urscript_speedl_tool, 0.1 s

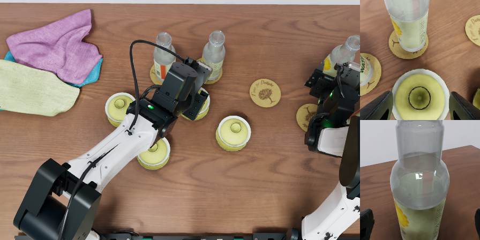R 448 804 434, 41 22 89, 91 -1 -41, 90. L 49 771 359, 40 70 59, 83 0 -56, 52. Camera 913, 2 94 34, 100 -2 0

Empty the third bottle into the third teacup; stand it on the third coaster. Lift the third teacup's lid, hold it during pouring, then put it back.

speedl(in_tool([0.002, 0.008, 0.074, 0.00, 0.00, 0.00]), a=5) # right
rq_move(1) # right
speedl(in_tool([-0.004, 0.000, 0.048, 0.02, 0.06, 0.02]), a=5) # left
rq_move(110) # left
